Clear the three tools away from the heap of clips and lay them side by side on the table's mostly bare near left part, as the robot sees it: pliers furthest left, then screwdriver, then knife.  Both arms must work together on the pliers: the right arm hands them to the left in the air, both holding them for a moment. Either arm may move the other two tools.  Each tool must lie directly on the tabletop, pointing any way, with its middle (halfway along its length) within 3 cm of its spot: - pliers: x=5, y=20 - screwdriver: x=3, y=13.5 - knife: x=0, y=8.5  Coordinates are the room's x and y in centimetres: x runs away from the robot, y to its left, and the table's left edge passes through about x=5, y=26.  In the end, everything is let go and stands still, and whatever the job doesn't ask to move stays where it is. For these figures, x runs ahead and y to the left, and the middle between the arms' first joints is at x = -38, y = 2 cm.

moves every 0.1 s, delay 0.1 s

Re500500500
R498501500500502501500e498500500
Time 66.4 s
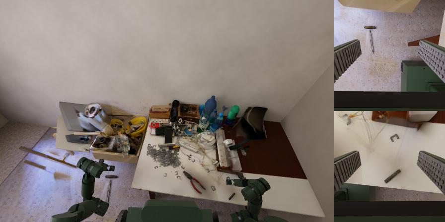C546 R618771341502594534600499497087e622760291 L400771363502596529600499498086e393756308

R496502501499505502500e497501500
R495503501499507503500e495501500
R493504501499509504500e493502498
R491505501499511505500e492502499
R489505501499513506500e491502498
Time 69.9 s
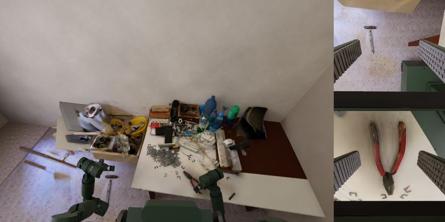C546 R562789341489598514422500438087e576759280 L400771363502596529600499498086e393756308

Re499499501
hold
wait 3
R500503501
R500505501500499500500
R501508501500498501492
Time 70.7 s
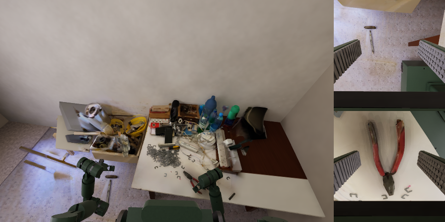C546 R562790341489599513421500438087e576759280 L400771363502596529600499498086e393756308

R501511502500499501492e514506498
R500510501500500500494e514506499
R501509501
R500509501
R499508501
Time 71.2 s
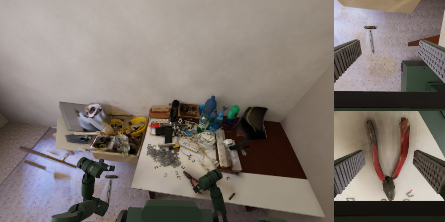C546 R562795342488598514422499438076e581761278 L400771363502596529600499498086e393756308

R499506500
R500505500
R500504500e508502501
R500503500e508502502
R501502500500500500464
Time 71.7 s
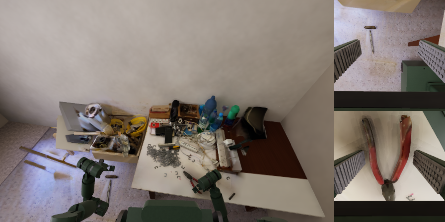C546 R561798343488598514422499438076e582762277 L400771363502596529600499498086e393756308

R500500500500500500464
R500500500500500500473
R500500500500500500478
R500500500500500500478
R500500500500500500478
R500496500
R500493500
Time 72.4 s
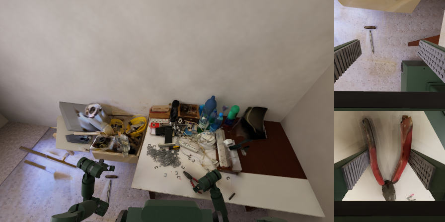C546 R562798342488598513422499437063e583762278 L400771363502596529600499498086e393756308

R499490501
R499489501
R500490501
R500491500
R499495500
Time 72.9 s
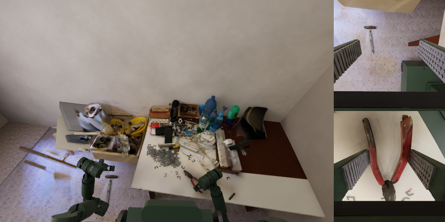C546 R562792342488598513422499437063e582761281 L400771363502596529600499498086e393756308

Re505500504
Re505501503
hold
hold
hold
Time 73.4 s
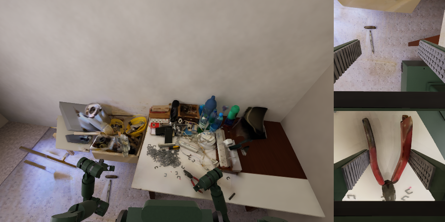C546 R561792343488598513422499438063e582760283 L400771363502596529600499498086e393756308

R497498502500497500490e499498504
R489496508500490499490e496495512
R478492515500482499490e492490521
R470488519500476500490e489485528
R464484520501471500490e487480532
R461480519501467500490e485475534
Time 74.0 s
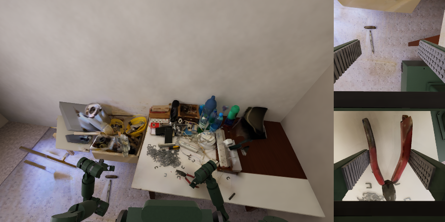C546 R548787350485599508451500413063e578753294 L400771363502596529600499498086e393756308

R461477517500466500490e484471534
R463476513500467500490e485470531
R467477509500470500490e487471526
R473480505500475500490e489475520
R481484502500481500490e491481514
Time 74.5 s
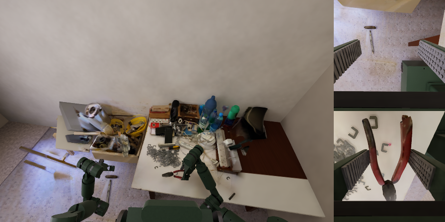C546 R530776357483599498509499400063e571740308 L400771363502596529600499498086e393756308

R489490501500489500490e495489508
R496497501500496500490e499496502
hold
hold
hold
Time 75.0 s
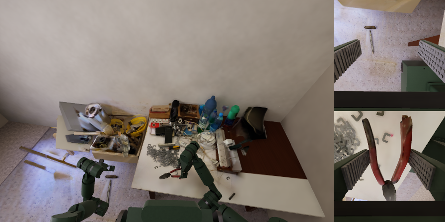C546 R527773357483599496519499402063e570736312 L400771363502596529600499498086e397755308

hold
L513502503500505499500e506500502
L550506511499520498500e521499506
L595508516498537497500e538497511
L630503511500548495500e552493514
L649494498504554494500e560488512
L651485482507555494500e561483509
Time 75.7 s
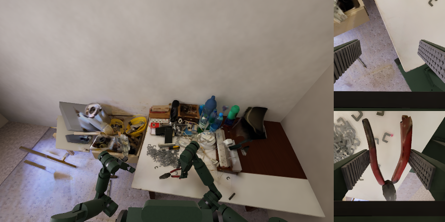C546 R527773357483599496519499402063e570736312 L456773366527594519572493431086e414752312

L634479471508549495500e556480507
L602478469508538497500e544481505
L560485478505523498500e526487502
L522494491502508499500e509495500
L503499498
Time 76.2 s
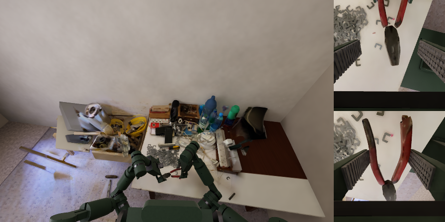C546 R527773357483599496519499402063e570736312 L502764353541591509521500402086e435745314

hold
hold
hold
L501502500500499500492
L502504500500499500492
L502505500500499500482
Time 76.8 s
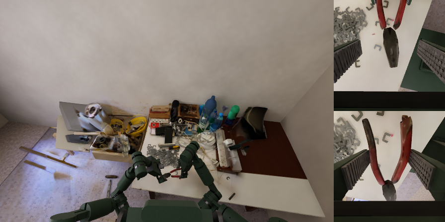C546 R527773357483599496519499402063e570736312 L502765353541591509522500402078e434746314

L502505500500499500489
L502505500499499500494e491501503
L501504500e491501504
L500503500
L501503500500499500489
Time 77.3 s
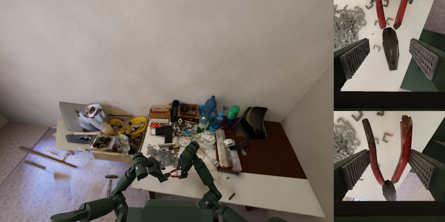C546 R527773357483599496519499402063e570736312 L503767353541591509523500403065e433747314

L501503500500499500489
L501503500500500500492
L501503500
L501503500
L501502500
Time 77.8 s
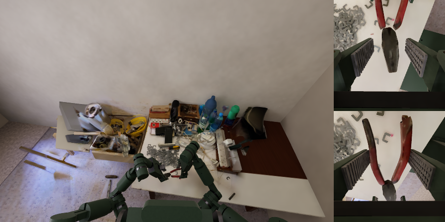C546 R527773357483599496519499402063e570736312 L504769353541591510524499403053e432747314

L501502500500499500500
L501502500
L501502499e495501502
L501502500500500500495e494501502
L500502501500499500495
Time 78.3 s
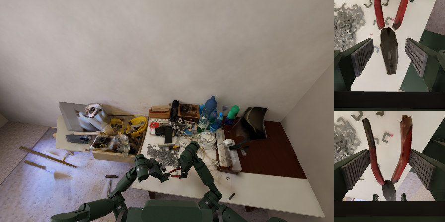C546 R527773357483599496519499402063e570736312 L505770353541591510525499403052e431748313

L500502500
L501502499
L501502500
L500501500500500500462
L500500500500500500462
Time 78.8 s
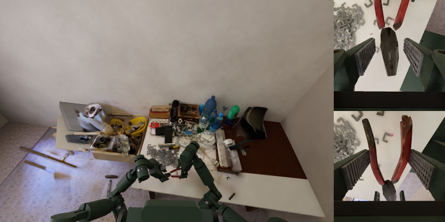C546 R527773357483599496519499402063e570736312 L505771353541591510526499403036e431748313

L500500500500500500474
L500500500500500500480
L500500500500500500480
L500500500500500500480
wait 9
R500500500500500500523
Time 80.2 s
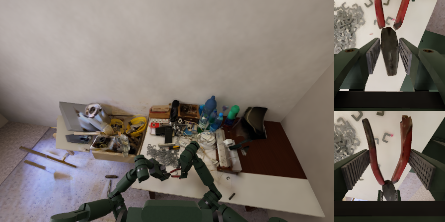C546 R527773357483599496520499402063e570736312 L505771353541591510526499403031e431748313

R500500500500500500523
R500500500500500500521
R500500500500500500507
hold
hold
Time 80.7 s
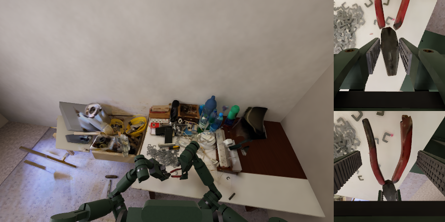C546 R527773357483598496519499402085e570735312 L505771353541591510526499403031e431748313

hold
R501496500
R501492500
R501490500
R502489500e509495510
R502489501e511495512
R503490502
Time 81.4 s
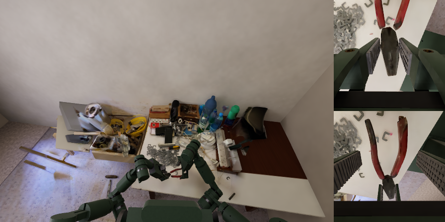C546 R528768357483598496519499402085e571733315 L505771353541591510526499403031e431748313

R502490501
R501491500
R500496500e506498505
Re507500504
hold
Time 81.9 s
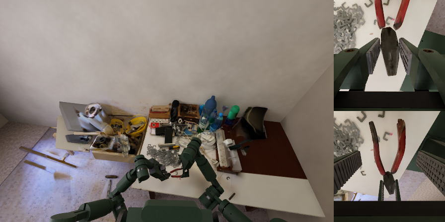C546 R528765357483598496519499402085e573731317 L505771353541591510526499403031e431748313

hold
hold
L498502501500498500490e499501499
L493506503500493501490e498504496
L485511506499487503490e496507493
L478516507498481503490e494510491
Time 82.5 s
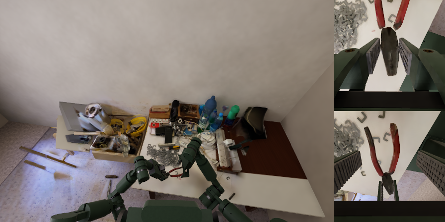C546 R528765357483598496519499402085e573731318 L501774355537592514537499407031e429750311

L472519508498477503490e492513487
L467521507498473503490e491514484
L464520506499470503490e490515482
L461519504500469502490e489515481
L461517501501469501490e488515479
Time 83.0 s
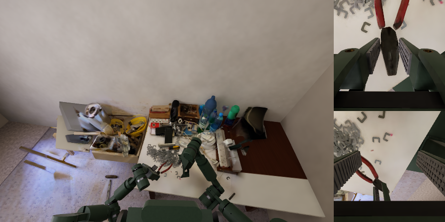C546 R528765357483598496519499402085e573731318 L483784359521593529580501440031e425757303

L461515498502470501490e489514479
L463512496502471500490e490512479
L466510495502473499490e491511481
L470507495503476498490e491509482
L476505494503481498490e492507485
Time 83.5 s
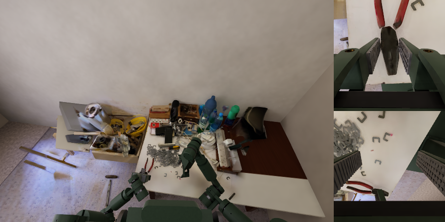C546 R528765357483598496519499402085e573731318 L463790358503592540600501491031e419763294

L482503495502487499490e494505489
L490502497501492499490e497503494
L497501499e499501497
hold
hold
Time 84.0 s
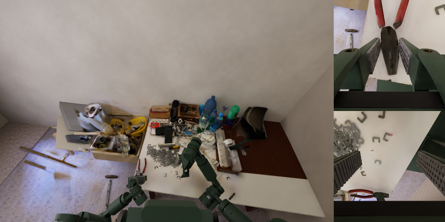C546 R528765357483598496519499402085e573731318 L458791357499591542600499504031e417765289

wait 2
L500503500
L499507500500501501490
L499508499
L500508499e508504482
L500506500e512504480
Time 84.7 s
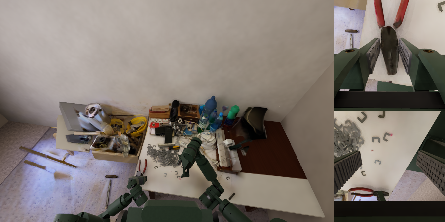C546 R528765357483598496519499402085e573731318 L458793357498591542600500503031e417766288

L500506498
L500504499
L500503500
L500502500501500500516e507501490
L499500500501500500516e507501491
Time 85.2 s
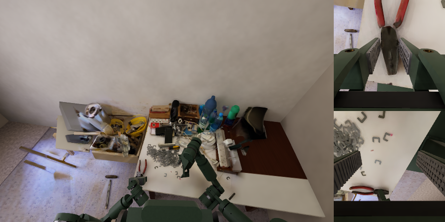C546 R528765357483598496519499402085e573731318 L458795357498590543600500503031e419767283

L500501498499499500514
L500500500499500500505
hold
hold
hold
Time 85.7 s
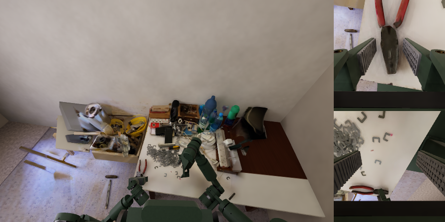C546 R528765357483598496519499402085e573731318 L458795357499591542600500503045e421767281

L500496499
L500491499
L501488501
L501487501e517496498
L501492501e516498492
L501493499
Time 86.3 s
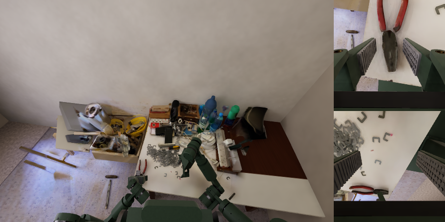C546 R528765357483598496519499402085e573731318 L458790357499591542600500503045e426765282

L500488499
L500492501
L501492501e511497497
L500488500e515495499
L501493499
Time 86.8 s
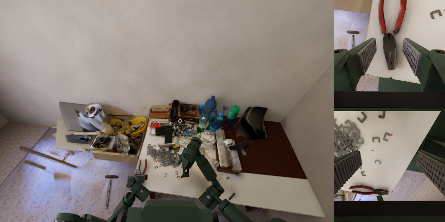C546 R528765357483598496519499402085e573731318 L458785356498591542600500503045e431764283

L501492500
L500488500
L500492501
L501492501
L500488500
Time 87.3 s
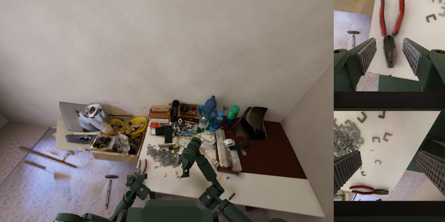C546 R528765357483598496519499402085e573731318 L458780356498591542600500503045e434762285

L500492501
L501492501e507496501
L500488500e509494505
L501492500
L501493501
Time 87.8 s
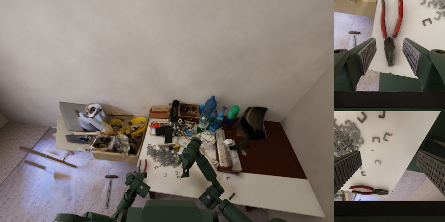C546 R528765357483598496519499402085e573731318 L458775357499591542600500503045e438759288

L500491500
L500494500
hold
hold
hold
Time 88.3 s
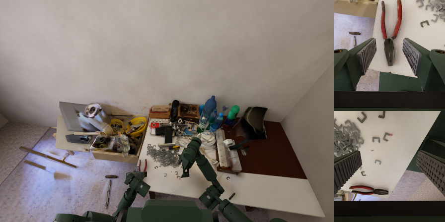C546 R528765357483598496519499402085e573731318 L458773356499591542600500503045e439758290

L501500503501501501500e499500500
L504500509501504503500e499499504
L508501516501509505500e498497509
L512501524501514507500e497496513
L514503530501517509500e497494517
L517505534501520510500e496492520
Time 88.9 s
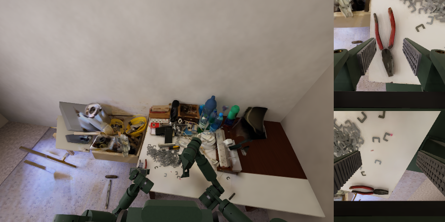C546 R528765357483598496519499402085e573731318 L464774367498590544598511482045e438756296

L518508537499522511500e496490523
L519511540498523511500e496487526
L520513540497525509500e495486527
L519516539496525508500e494484527
L518517538495525506500e494481527
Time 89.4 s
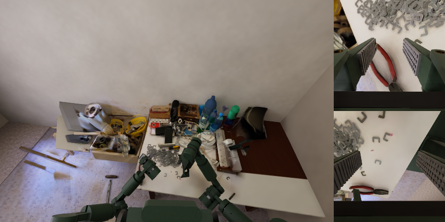C546 R528765357483598496519499402085e573731318 L476781388502591541575526439045e436748309

L517517535495525504500e495480527
L517516532495523501500e494478526
L517514529494521498500e495476525
L517510526495520496500e496475523
L518506523497518494500e495476521
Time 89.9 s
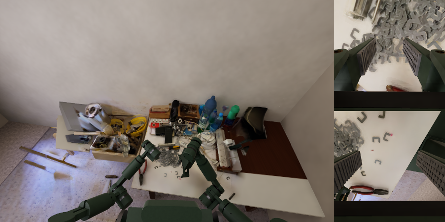C546 R528765357483598496519499402085e573731318 L487790405518595527539519410045e434737322

L519502520497515492500e495476519
L518498518498513491500e496476517
L517493516500511490500e497479514
L516491513500509491500e497480512
L515491512501507492500e498481511
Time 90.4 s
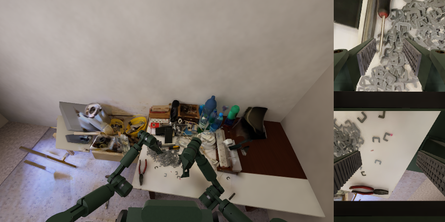C546 R528765357483598496519499402085e573731318 L497789414540590517518511402045e432725331

L512491510501505493500e498486507
L508493506500504495500e499489506
L504495504501502497500e499494503
L502498502e499500500
hold
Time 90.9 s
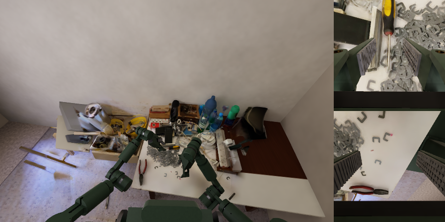C546 R528765357483598496519499402085e573731318 L502786417548586516513511401045e431720334

hold
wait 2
L501502500500500501494
L502504501500500502494
L504506502501499503481
L505507502502499504486
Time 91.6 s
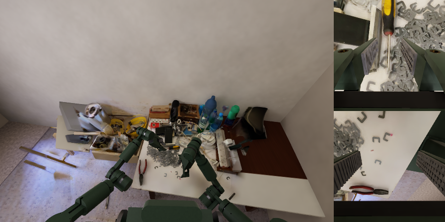C546 R528765357483598496519499402085e573731318 L503787418545587517514512402033e432718334

L505508502502500504481
L505508502502500503492
L505508502501499502494
L504508501
L503505501
